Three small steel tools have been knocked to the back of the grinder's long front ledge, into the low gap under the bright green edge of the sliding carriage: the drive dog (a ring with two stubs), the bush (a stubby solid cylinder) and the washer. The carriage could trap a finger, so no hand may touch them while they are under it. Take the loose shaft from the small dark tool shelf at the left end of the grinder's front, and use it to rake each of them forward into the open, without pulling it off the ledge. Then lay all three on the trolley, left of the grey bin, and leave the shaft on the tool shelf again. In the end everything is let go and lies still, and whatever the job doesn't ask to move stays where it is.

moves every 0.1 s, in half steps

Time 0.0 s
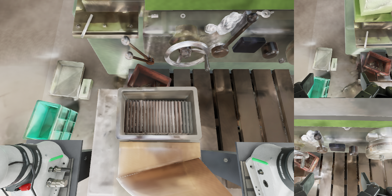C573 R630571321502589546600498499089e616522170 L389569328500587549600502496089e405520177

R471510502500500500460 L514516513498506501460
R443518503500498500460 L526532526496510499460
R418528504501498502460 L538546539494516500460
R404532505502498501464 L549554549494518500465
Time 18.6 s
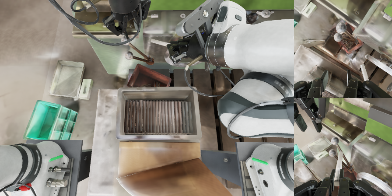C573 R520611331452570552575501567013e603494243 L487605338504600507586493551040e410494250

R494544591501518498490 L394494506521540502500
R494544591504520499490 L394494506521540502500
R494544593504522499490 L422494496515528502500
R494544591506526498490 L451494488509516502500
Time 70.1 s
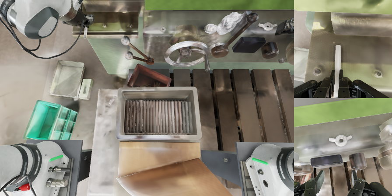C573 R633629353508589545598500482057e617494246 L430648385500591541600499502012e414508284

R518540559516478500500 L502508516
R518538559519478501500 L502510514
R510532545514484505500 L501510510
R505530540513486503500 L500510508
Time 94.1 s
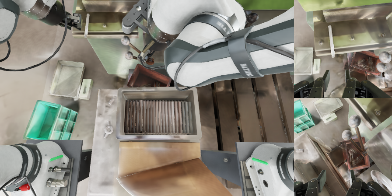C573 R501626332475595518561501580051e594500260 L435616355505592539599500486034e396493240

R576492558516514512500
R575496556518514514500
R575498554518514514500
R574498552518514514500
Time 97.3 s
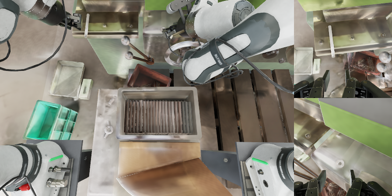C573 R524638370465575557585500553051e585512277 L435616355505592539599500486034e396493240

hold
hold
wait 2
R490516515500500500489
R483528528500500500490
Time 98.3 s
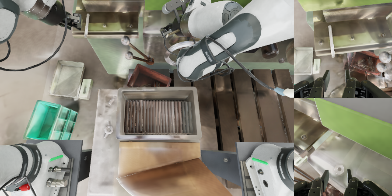C573 R521643375464574557585500553040e583517282 L435616355505592539599500486034e396493240

R485526527
R491516519
R492514517
R494512514
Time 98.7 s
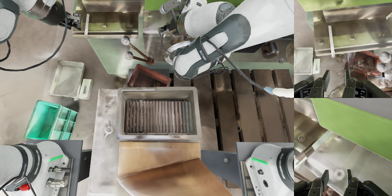C573 R519645378464574557585500553040e581521285 L435616355505592539599500486034e396493240

R494514514
R494516516
R494516514
R497512511
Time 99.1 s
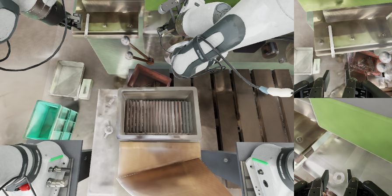C573 R518647379464574557585500553040e580522286 L435616355505592539599500486034e396493240

R498508509
R501504504
R503504503
R502502501
R502504501
R502504501
R502504501
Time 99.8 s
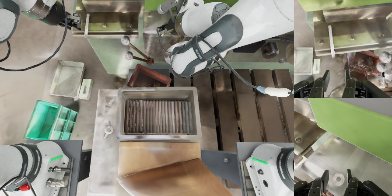C573 R517648380464574557585500553040e580523287 L435616355505592539599500486034e396493240

hold
hold
hold
hold
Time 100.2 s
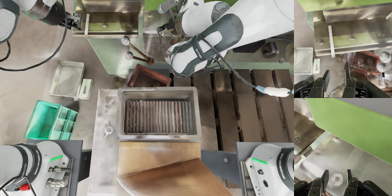C573 R518648381465575557585500553040e580523287 L435616355505592539599500486034e396493240

hold
hold
hold
hold
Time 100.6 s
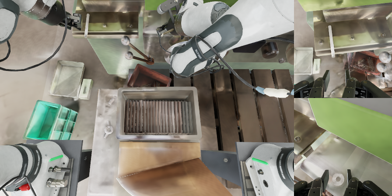C573 R517648380465575557585499553040e580523286 L435616355505592539599500486034e396493240

hold
R502498499498502501460
R500500500498502501460
R500498500498502501463
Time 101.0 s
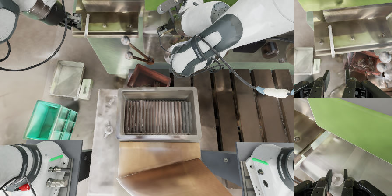C573 R518648380465575556585499553025e580523286 L435616355505592539599500486034e396493240

R499498498501502502474
R501498498501502502478
R501498498501502502478
R501498498501502502478
hold
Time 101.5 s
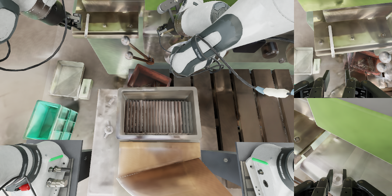C573 R517648380465575556585500553023e580523286 L435616355505592539599500486034e396493240

hold
hold
hold
hold
hold
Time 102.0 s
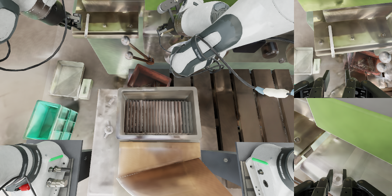C573 R517648380465574557585500553023e580523286 L435616355505592539599500486034e396493240

R513482480
R524462460
R532444442498498499490
R534430426495496497490
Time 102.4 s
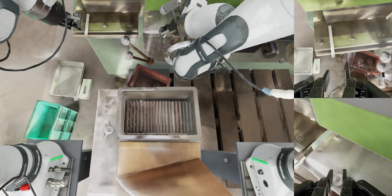C573 R520645377465574557585500553023e581520283 L435616355505592539599500486034e396493240

R520430414492492494490
R505434403487486491490
R484450397481480484490
R470458398478476481490
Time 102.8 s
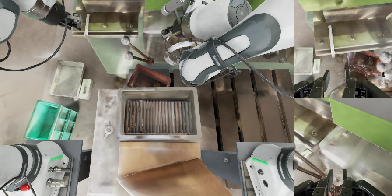C573 R519637365465578551582500557023e585510274 L435616355505592539599500486034e396493240

R463464402478472479490
R460468407480472479490
R464470412481470476490
R462472415481470476490
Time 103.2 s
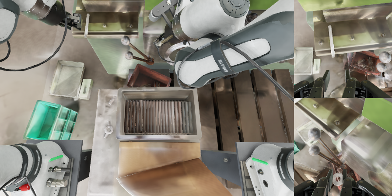C573 R513634353466585540576500565023e587505265 L435616355505592539599500486034e396493240

R461474417482470478490
R457472425484468478490
R454474430486468479490
R451478435488468478490
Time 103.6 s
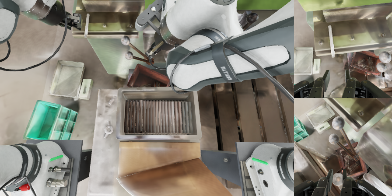C573 R504631337471592525566501575023e588501258 L435616355505592539599500486034e396493240

R447482436490466480490
R443486437490466480490
R440490440493466481490
R437492443495466483490
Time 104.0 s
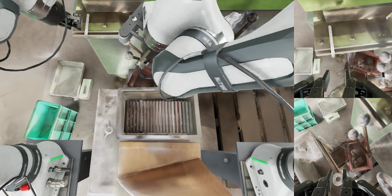C573 R496630325475596516555501583023e587501256 L435616355505592539599500486034e396493240

R433498446498466484490
R432504448498466484490
R429508451498466484490
R427510454498466484490
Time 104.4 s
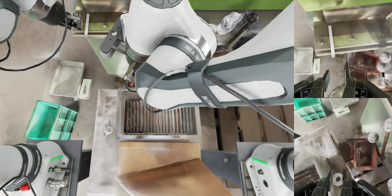C573 R486630314479597510543500590023e583502255 L435616355505592539599500486034e396493240

R425510454498468484490
R425512454498468484490
R425510454500466485490
R426510456500466485490
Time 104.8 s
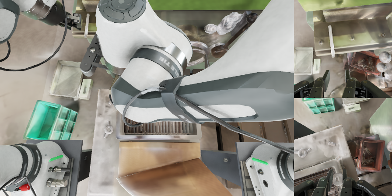C573 R476631304483598506531500595023e578505255 L435616355505592539599500486034e396493240

R426512456500466485490
R426514458498468486490
R427526460498468486490
R428536464500470485490
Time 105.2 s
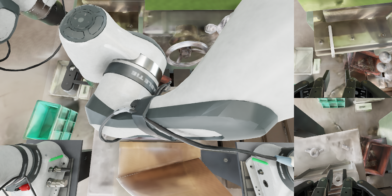C573 R466633294488599502518500598023e571509256 L435616355505592539599500486034e396493240

R434552470501472487490
R437566476501476487490
R449580487501480489490
R458588497500484492490
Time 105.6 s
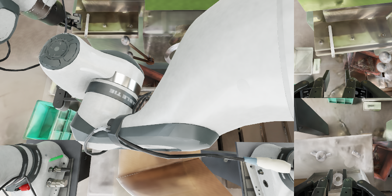C573 R460641287492600500510501600023e564515257 L435616355505592539599500486034e396493240

R469594506500488494490
R473594514503490495490
R474596518504490499490
R474594518504492499490
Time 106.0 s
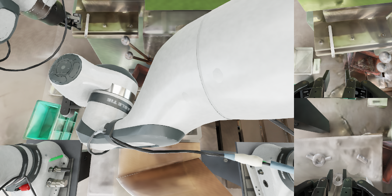C573 R458657285495600498507502600023e556524260 L435616355505592539599500486034e396493240

R476568519504494501490
R477560521504494501490
R479552522506494500490
R481550522506494500490
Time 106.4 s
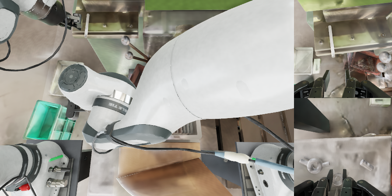C573 R456666284495600498506502600023e552530261 L435616355505592539599500486034e396493240

R483542521506494500490
R485538521506496500490
R485532523506496500490
R487528522506496500490
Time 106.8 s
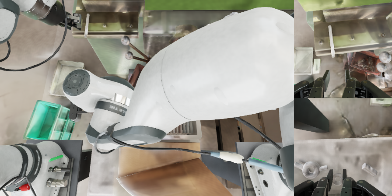C573 R456671284495600498505502600023e550533262 L435616355505592539599500486034e396493240

R487526522504496501490
R487524522504496501490
R487524522504496501490
R489524522506496500490
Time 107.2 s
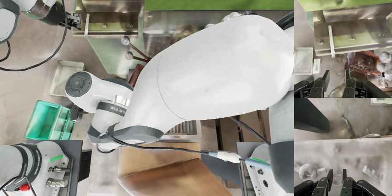C573 R456675284495600498505502600023e549536262 L435616355505592539599500486034e396493240

R489520522506496500490
R489514522506496500490
R489508522504496501490
R489504522504496501490
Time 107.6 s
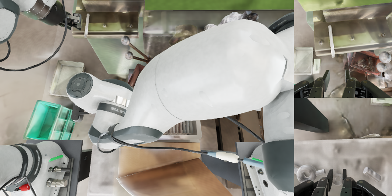C573 R455676284495600498505502600023e548537262 L435616355505592539599500486034e396493240

R491504521504496501490
R492504517
R497506511
R498504507
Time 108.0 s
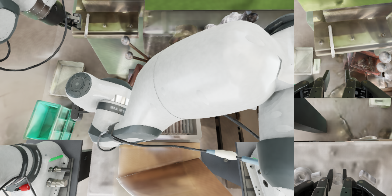C573 R454677287495600500503500600023e548538263 L435616355505592539599500486034e396493240

hold
hold
R501498496
R501498496
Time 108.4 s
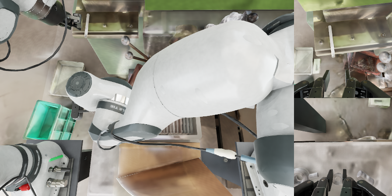C573 R454677287495600500503500600023e548538263 L435616355505592539599500486034e396493240

R502498493
R502498493
R503498495
R503498497
R504498499
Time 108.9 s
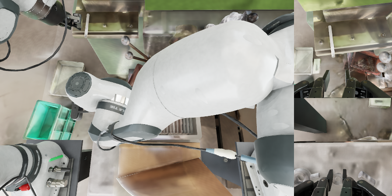C573 R454677287495600500503500600023e548538263 L435616355505592539599500486034e396493240

R504498499
R504498499
R504498499
R504498499
R504500499501500498514
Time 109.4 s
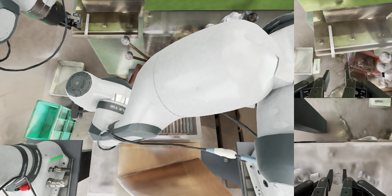C573 R454677287495600500503500600023e548538263 L435616355505592539599500486034e396493240

R504500499501500498511
R504452499499500498511
R501406498
R502362499
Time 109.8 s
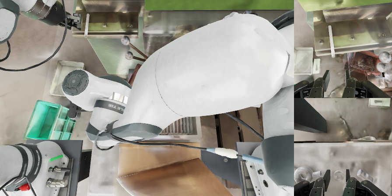C573 R453672287495600500503500600034e550535263 L435616355505592539599500486034e396493240

R506336498
R514328496
R518332491
R520386488
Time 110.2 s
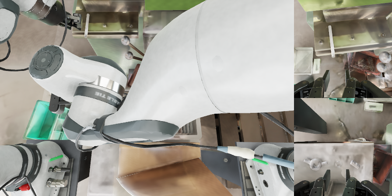C573 R452647289495600502503498600034e556524260 L435616355505592539599500486034e396493240

R517438485
R515482486
R510504485494502500500
R507508488494502502500
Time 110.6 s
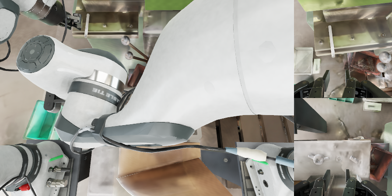C573 R454642288496600502503498600034e559520259 L435616355505592539599500486034e396493240

R503502489494502502500
R498498492
R497496497
R496496499
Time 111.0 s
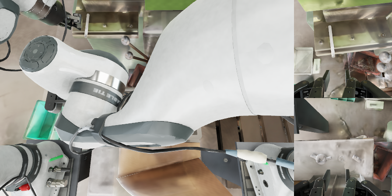C573 R455642287496600500505500600034e559520259 L435616355505592539599500486034e396493240

R496496501
R499496502
hold
hold
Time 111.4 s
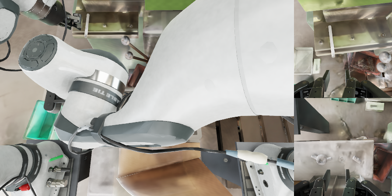C573 R454642287496600500504500600034e560520259 L435616355505592539599500486034e396493240

hold
hold
hold
hold
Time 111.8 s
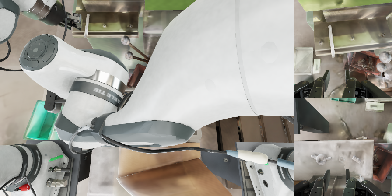C573 R454642287496600500504500600034e560520259 L435616355505592539599500486034e396493240

hold
hold
hold
hold
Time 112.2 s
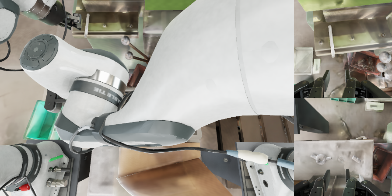C573 R454642287496600500504500600034e560520259 L435616355505592539599500486034e396493240

hold
hold
hold
hold
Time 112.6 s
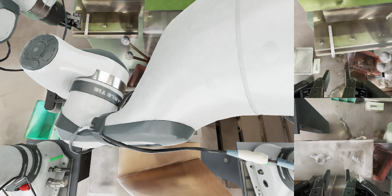C573 R454642287496600500504500600034e560520259 L435616355505592539599500486034e396493240

done
